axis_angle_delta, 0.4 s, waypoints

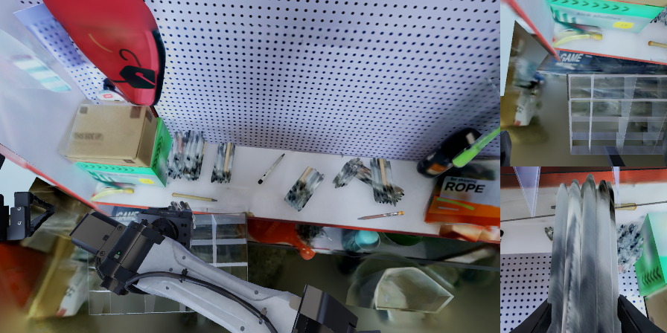R 293 118 166, 66 -9 -75, 16 99 2, 41. L 266 358 297, 45 -1 -89, 0 -100 1, 98. Camera 108 -30 706, 48 -2 -88, -5 -100 0

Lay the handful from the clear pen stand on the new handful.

right position: 1.2 -2.1 3.8; rotation: 0.63 -0.11 -0.76 32.4; gripper: 0.0
left position: 0.0 0.0 0.0; rotation: 0.58 -0.82 -0.02 0.1
